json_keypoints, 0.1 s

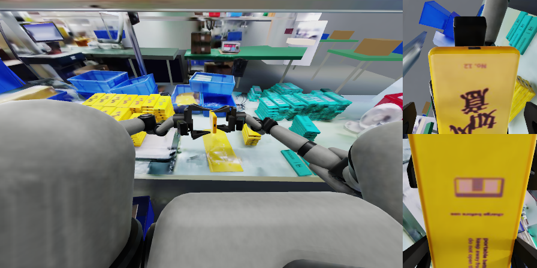R 463 3 209, -1 100 -4, 42 4 91, 63. L 418 30 233, -1 -100 0, -42 0 -91, 89. Base. Camera 67 60 519, 70 -1 -71, -1 -100 0
{"right": {"points": [464.0, -116.9, 213.4, 445.4, 1.6, 171.4, 480.2, 4.6, 246.9]}, "left": {"points": [419.8, 149.8, 233.2, 395.2, 30.1, 184.0, 441.3, 29.6, 282.6]}, "base": [0.0, 0.0, 0.000]}

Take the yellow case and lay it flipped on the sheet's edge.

{"right": {"points": [470.2, -128.8, 225.3, 459.4, -13.4, 187.6, 476.4, -7.1, 225.6]}, "left": {"points": [417.3, 166.0, 235.0, 393.3, 46.3, 185.1, 439.8, 45.7, 284.2]}}
